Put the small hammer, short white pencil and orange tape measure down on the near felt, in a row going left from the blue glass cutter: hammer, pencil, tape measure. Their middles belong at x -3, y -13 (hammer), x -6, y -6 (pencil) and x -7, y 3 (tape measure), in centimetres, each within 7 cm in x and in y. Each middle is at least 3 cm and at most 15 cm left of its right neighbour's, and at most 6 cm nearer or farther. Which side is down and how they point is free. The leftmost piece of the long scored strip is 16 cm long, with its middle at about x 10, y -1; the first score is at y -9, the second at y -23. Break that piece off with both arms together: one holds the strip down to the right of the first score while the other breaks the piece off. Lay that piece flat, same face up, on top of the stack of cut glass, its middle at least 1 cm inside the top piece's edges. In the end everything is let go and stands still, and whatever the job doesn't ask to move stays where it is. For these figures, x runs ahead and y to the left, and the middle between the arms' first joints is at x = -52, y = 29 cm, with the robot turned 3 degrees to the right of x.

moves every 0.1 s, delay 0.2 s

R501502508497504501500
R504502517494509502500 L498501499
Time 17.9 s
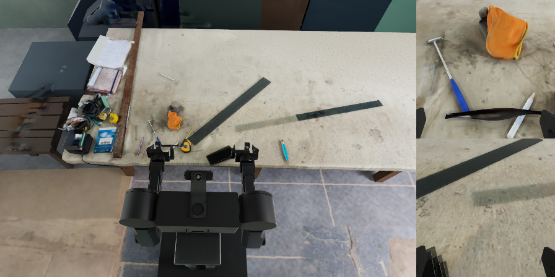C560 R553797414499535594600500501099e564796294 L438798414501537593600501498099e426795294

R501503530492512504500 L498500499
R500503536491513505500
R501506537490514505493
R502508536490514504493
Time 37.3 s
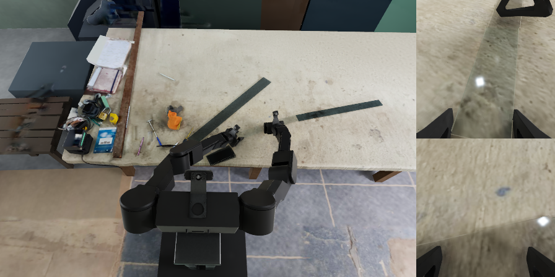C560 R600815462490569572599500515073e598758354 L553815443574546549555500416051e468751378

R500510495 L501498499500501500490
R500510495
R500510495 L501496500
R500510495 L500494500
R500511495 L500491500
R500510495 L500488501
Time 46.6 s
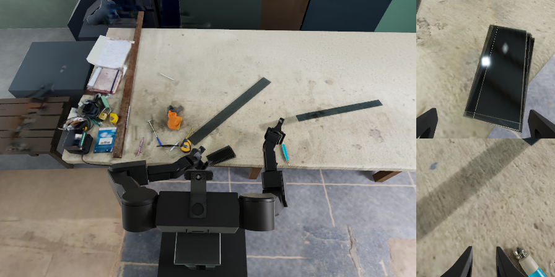C560 R604801437538570561587494452020e592778333 L502804399565555553564498423078e399758360

R510474478503488502500 L472487516496494503505
R521473467503488500500 L462484523497493505500
R523477477503495498500 L470485522500494503500
R513476484503494498500 L473486520499494503505
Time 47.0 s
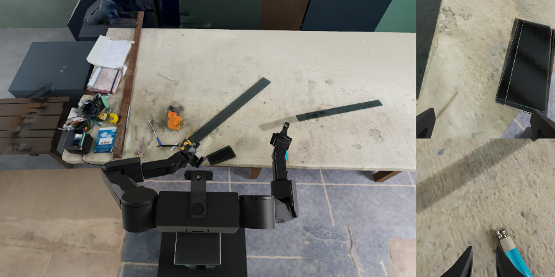C560 R609797426524572565594499466020e601776319 L491801405557563553570497429082e393753360

R504479486503491501500 L472492516496494504505
R511480481502493499500 L469489521498494504500
R515481484502496498500 L469488522499494503500
R506482494503497498500 L476492517500495503500
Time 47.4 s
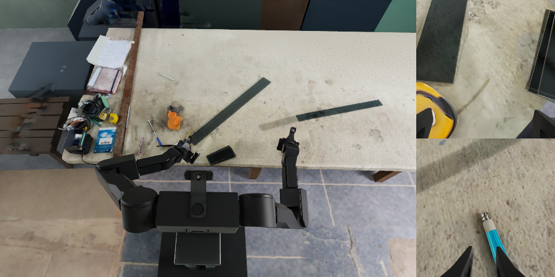C560 R613794417517572567597501475020e608772309 L482800409550569553574497433086e388748359

R501485500503498498500 L480496515500495502500
R499487502502498498500 L483496514500496502500
R500488502 L483496514500496502500
R500487503503499498500 L485494513500497501500
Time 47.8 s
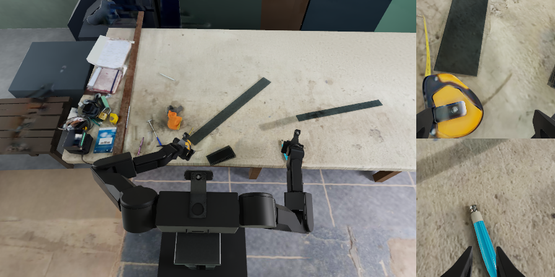C560 R616792414515572567597501477020e611770304 L475800412545572553577498436087e386745359

R500488503503499499500 L486494512500497501500
R500491502 L485494513501496502500
R501494501 L485494513501497501500
R501496501 L487493511501497501500
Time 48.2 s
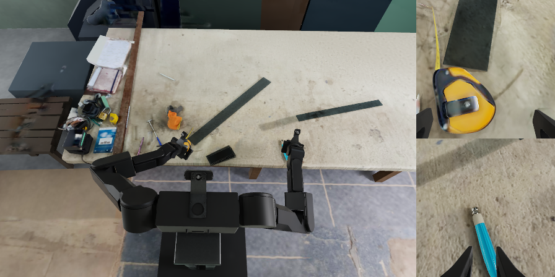C560 R616790414515571568598500478020e612769304 L472801414543574552578498438087e385744358

R500497501 L488492511501497501500
L493491510
L493491509
L494491508
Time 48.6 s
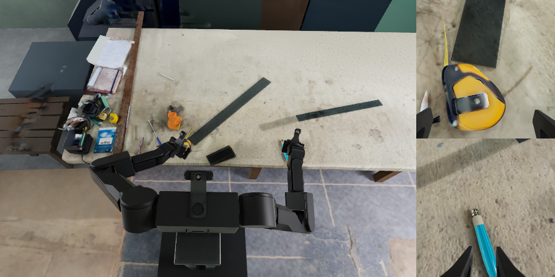C560 R616789414515571569598500478020e612769304 L470802415541575552579499439087e385743358

L494491508
L495493507
L497496503
hold
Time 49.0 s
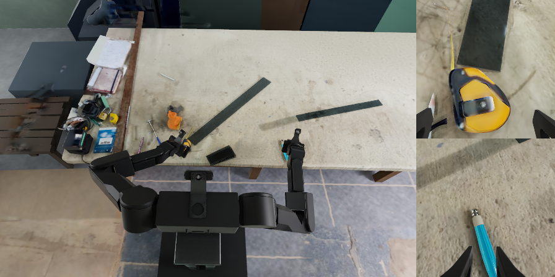C560 R616789414515571569598500478020e612769304 L469800416540574553580500440087e384743358

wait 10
R495507513500504499500
R490513525500509498500
R482517527500507500500
R474527528499506502500
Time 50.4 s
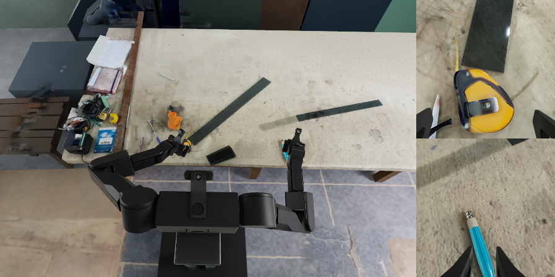C560 R618788416521569569596497473020e611769306 L468800417540574554580500440087e384742358

R481530528498509499500
R477529535499510501500
R478524525499505502500
R479527523497505501500
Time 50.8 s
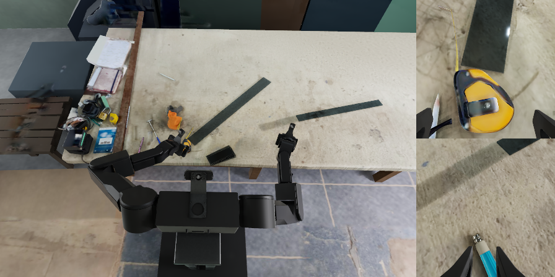C560 R614793427532567567592494461020e603774318 L468800417540574554580500440087e384742358

R484527526498509498500
R475528536499509500500
R473526526497505502500
R479529521496506501500
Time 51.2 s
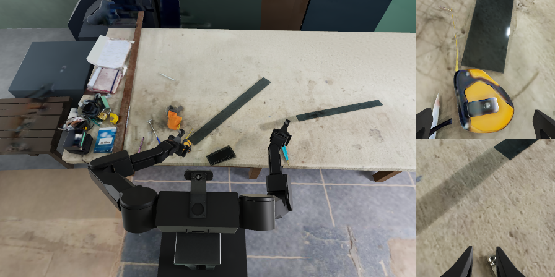C560 R610797436542564564586493450020e595777330 L468800417540574554580500440087e384742358

R486527521498507498500
R479528524498505500500
R475527520497503501500
R482521511496502500500
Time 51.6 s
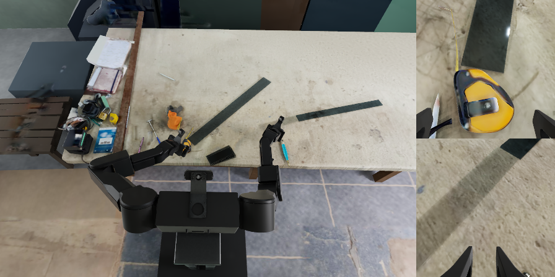C560 R607803445549563560581493441020e586778340 L468800417540574554580500440087e384742358

R487519507497501500500
R488518506
R486520506497500501500
R485518505497501502500
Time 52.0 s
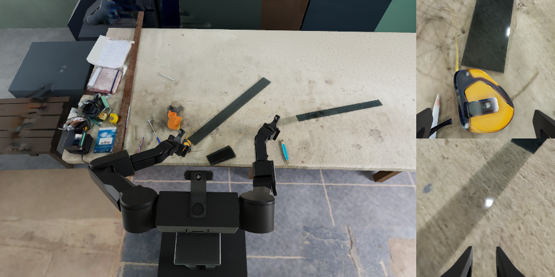C560 R604808449552562558579492439020e580777346 L468800417540574554580500440087e384742358

R486514505
R487513504
R488514503
R489515502
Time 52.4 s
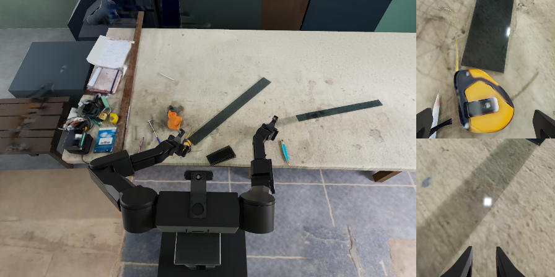C560 R603812450553563557578491438020e578777348 L468800417540574554580500440087e384742358

R488513503
R488510503
R488507503
R488506503
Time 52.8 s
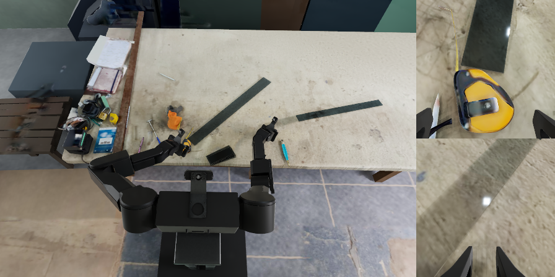C560 R604814450554563556577490437020e578777348 L468800417540574554580500440087e384742358

R488506503
R490505502
R496503501
hold
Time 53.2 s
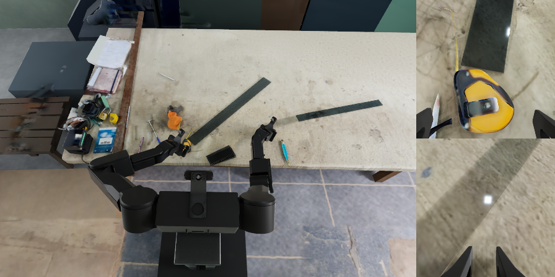C560 R601816450552564556578491438020e577777349 L468800417540574554580500440087e384742358

hold
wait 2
R497500502
R494499504
R492499506
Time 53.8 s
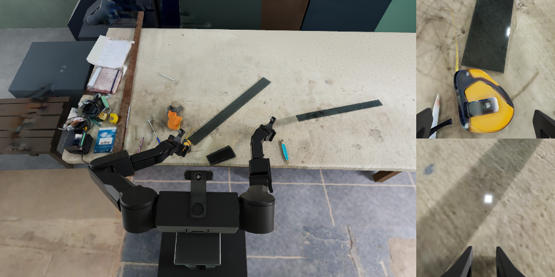C560 R601816451552565556578491438020e576777350 L468800417540574554580500440087e384742358

R490499507
R491500506
R492501505
R491502505
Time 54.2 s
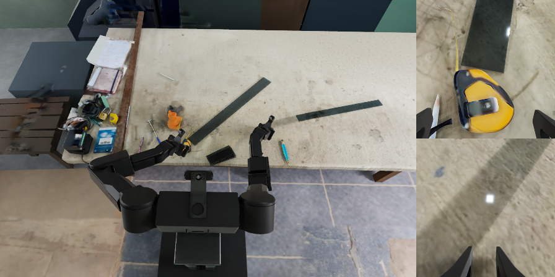C560 R599816453551565556578492438020e575776352 L468800417540574554580500440087e384742358

R491503505
R492503504
R492503503
R491503503
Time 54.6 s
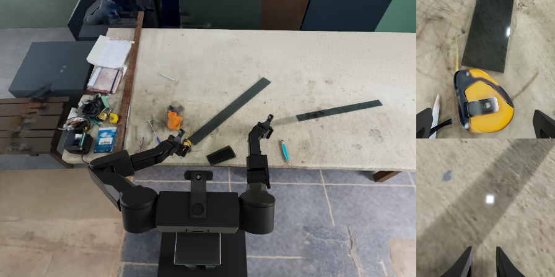C560 R597815455552565556577492437020e573775354 L468800417540574554580500440087e384742358

R491503503
R492503501
R495503500
R496503500
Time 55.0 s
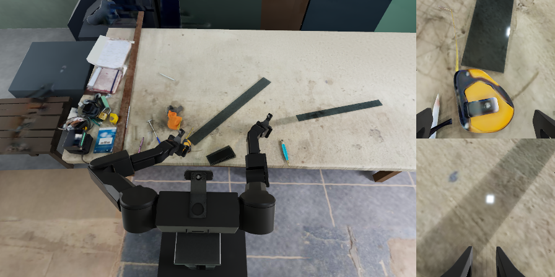C560 R596815456552565556577493437020e572774355 L468800417540574554580500440087e384742358

R496503499
R496503499
R497502500
R497502499
R498503499
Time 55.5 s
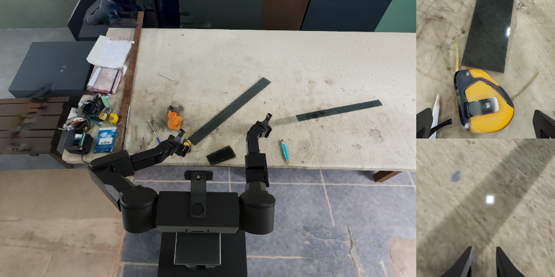C560 R595815456552564556577492437020e572774355 L468800417540574554580500440087e384742358

R498502499
R499502499
R499502499
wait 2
R499492499 L507510509500501500500
R499483498 L513520518500502500500
R501468497 L510525517
R507456495504499498500 L509524508
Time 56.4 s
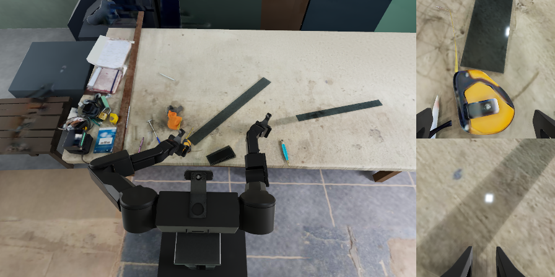C560 R594815456552566555578491438020e572774355 L469801419541574553580500439087e384742359

R511462495505499498500 L502519500
R525466485504497498500 L500520497
R529469475502495499500 L504519494
R531469473503495497500 L505521492
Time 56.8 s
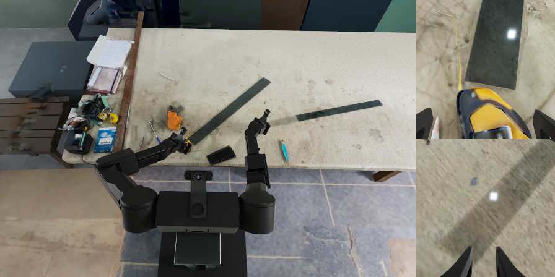C560 R590805455548568556580493441020e574775353 L470805424541573555580501440087e388745361

R529472472504494499506 L506523490497502500500
R526475471504492501506 L505524490497502500500
R530478467503493500500 L504522492
R536479465503494499500 L504518491
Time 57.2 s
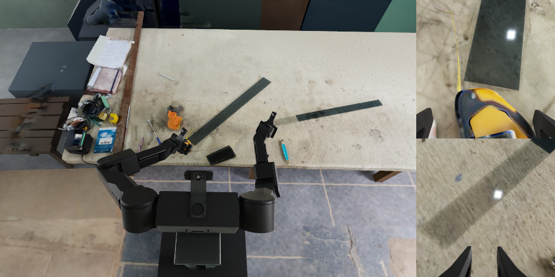C560 R595799445540569560586494450023e585777342 L471808425541573555580500440087e389746361

R533475467504492500500 L503516491
R531477468503492499500 L502515490
R533477467502493499507 L502515490
R531477466502492500507 L502515490
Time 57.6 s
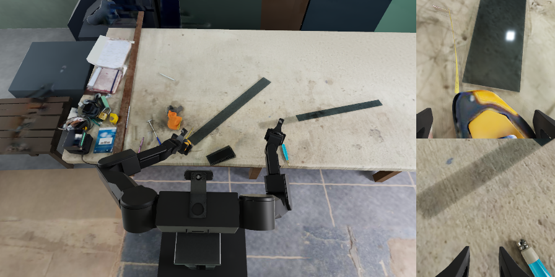C560 R602797433529571564592497461025e596777327 L471810425542572555579500439087e390746362

R530477468503493499505 L502515490
R530477468503493498500 L501514491498500502460
R527477469503492499500 L501508495499500501460
R522479479502496497500 L502498501501501500470
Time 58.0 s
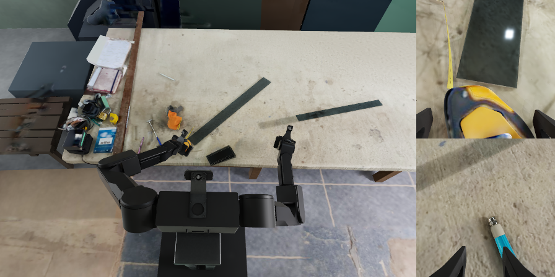C560 R610795421518573566596501473031e606773313 L471813423542574553579499439080e390747361

R517481491502500496500 L502497502501500499478
R505483501503500497500 L502497503501500500478
R505484502503500497500e501499499 L501497502500500500478
R505484501503499497500 L502485502
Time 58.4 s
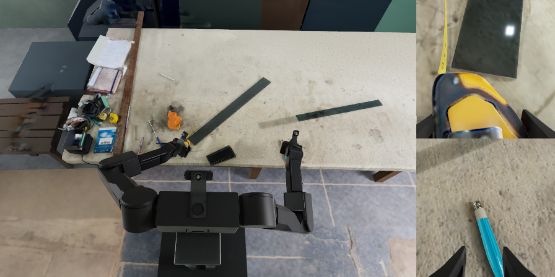C560 R615794414514573567597502478031e611770304 L471814422541574553579500439066e391748361

R505485501504500499500 L502474502
R503489501 L501467502
R502493501 L503461504503501498490
R502495500 L499462507504500498490
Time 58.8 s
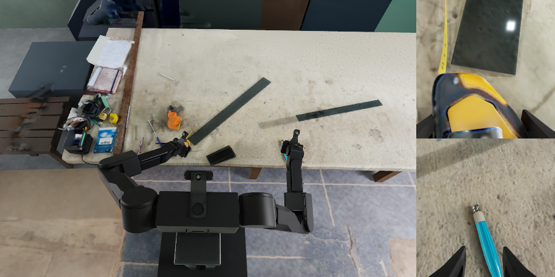C560 R615792414515572568598500478031e611770304 L471813421539577550579500439066e390747361

R502496500 L498470507503500498490
R502497500 L499475505
R502499500 L499476505
L500476505503499498490
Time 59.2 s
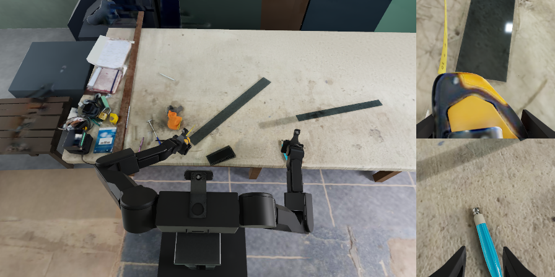C560 R615790414515571569598500478031e611770304 L472805421540576551579500438066e389744362

L499476506503499498490
L499478505
L498478506
L498478506
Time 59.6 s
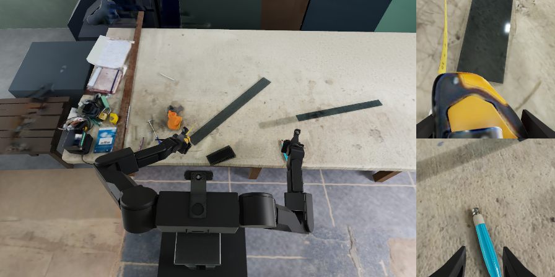C560 R616790414515571569598500478031e611770304 L472802421540576551579499439066e388743362

L498481506
L498484505
L498486505
L498486505
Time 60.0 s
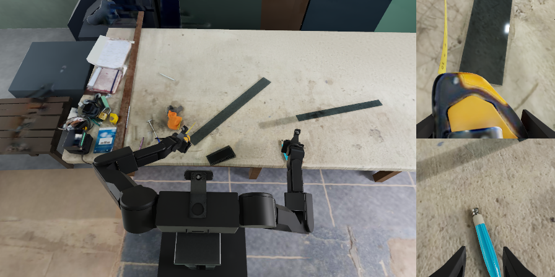C560 R616790414515571569598500478031e611770304 L472799421540576551579499439066e387742362

L498486505
L498486505
L498489505
L499495502
hold
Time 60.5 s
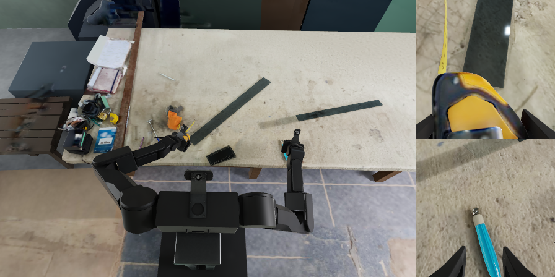C560 R616790414515571569598500478031e611770304 L472797422541575552579500439066e387741362

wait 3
L515500499500503500490
L531501498500505500490
L529501499500505500490
L536504497500507500490
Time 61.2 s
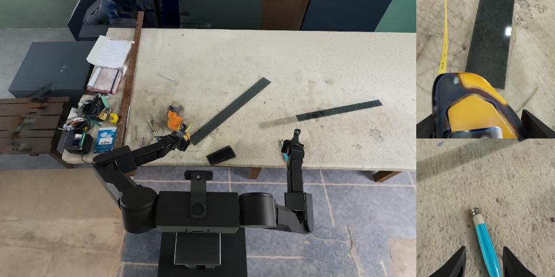C560 R616790414515571569598500478031e611770304 L473796422541575552579500439066e387741363

L533507497500506502490
L538507497500507502490
L533505496500506500490
L531505497500506501490
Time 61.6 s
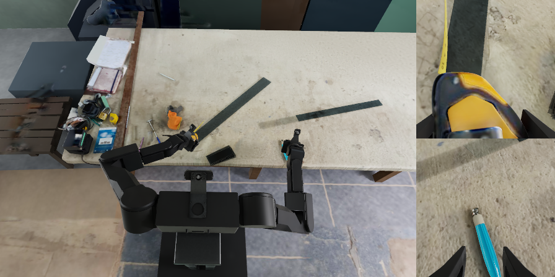C560 R616790414515571569598500478031e611770304 L485795421546574549574499433066e394742367

L532507498500506502490
L539508499500506502490
L534505497500506500490
L532505496500506501490
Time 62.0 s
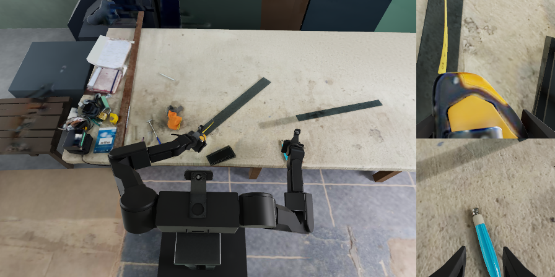C560 R616790414515571569598500478031e611770304 L497796421549574546569499428066e402744372

L532506498500506502490
L539506498500507502490
L533505497500506501490
L530506497500505501490
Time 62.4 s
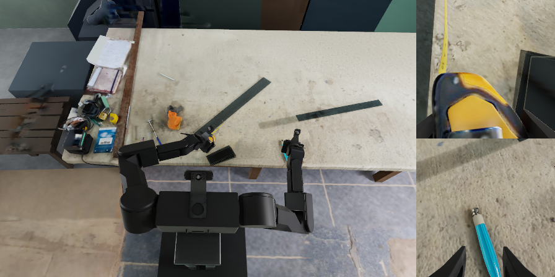C560 R616790414515571569598500478031e611770304 L509796419552574542563499423066e412745376

L532507498500505501490
L538507499501506502490
L533504496501506501490
L531505497501506501490
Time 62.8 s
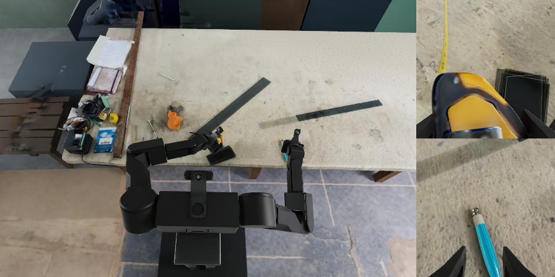C560 R616790414515571569598500478031e611770304 L519797418555574538559498419066e420746379

L533507498500506502490
L539508499500506502490
L532504497500505501490
L529507498500505501490
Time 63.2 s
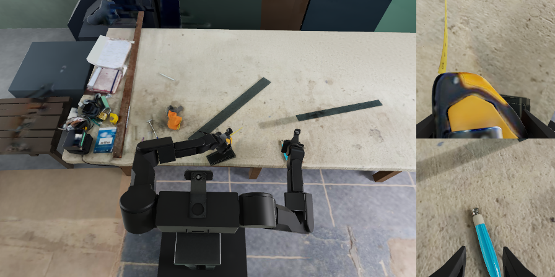C560 R616790414515571569598500478031e611770304 L533798417558574534551499414066e432746382

L531510498500506502490
L537513499500505502490
L531508496500504501490
L526515497500504502490
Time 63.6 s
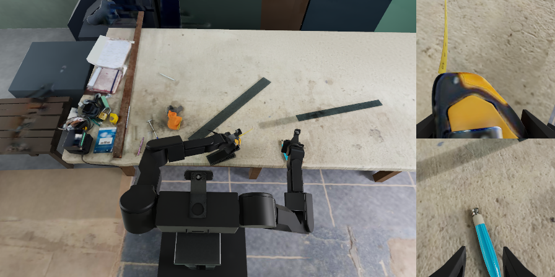C560 R616790414515571569598500478031e611770304 L545799417561574530545499411066e442745384

L522521498500504502490
L521524500500503503490
L519521497500503502490
L512517496
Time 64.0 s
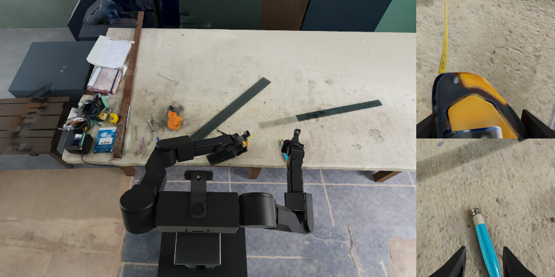C560 R616790414515571569598500478031e611770304 L556802416563573526539499408066e453745384

L505519496
L502520495
L502522493
L504521490
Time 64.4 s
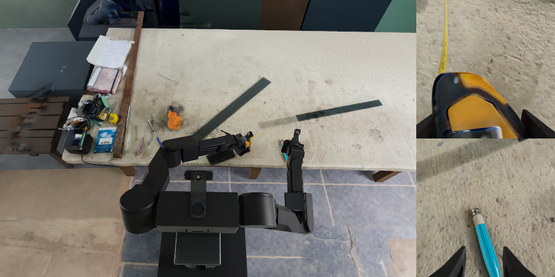C560 R616790414515571569598500478031e611770304 L559805417563573526538500407066e458745383

L506517490
L505515491
L504516492
L503518491
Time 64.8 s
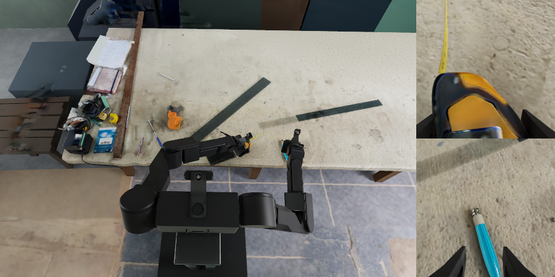C560 R616790414515571569598500478031e611770304 L559808417563573526538500408066e460746382

L503517490
L504513490
L505510491
L505508491
